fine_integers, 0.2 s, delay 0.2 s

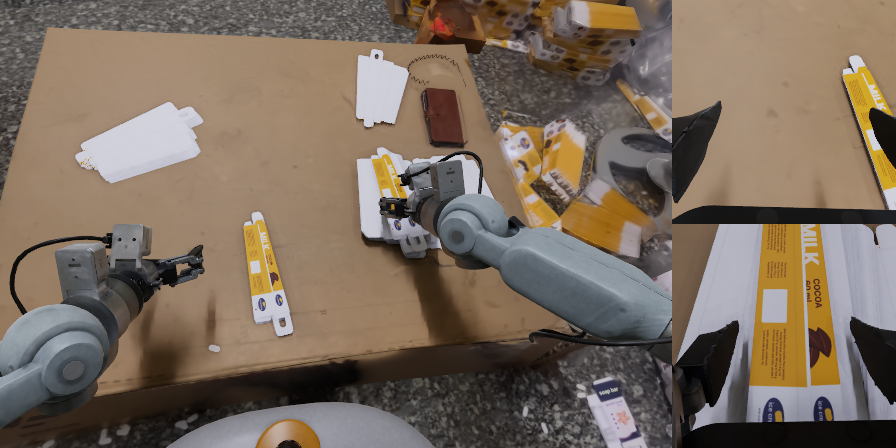R 549 -268 55, 63 3 -78, 11 -99 5, 71. L 440 166 111, 69 -26 -68, -17 -97 20, 91. Camera 121 35 804, 44 -19 -88, -13 -98 15
54864,-26776,5473,29440,1951,10458,7062,44042,16594,11110,26705,-1182,11061,9132

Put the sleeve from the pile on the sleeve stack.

54949,-26854,4151,29444,1952,10463,6810,44042,16603,11108,26684,-1198,11080,9205
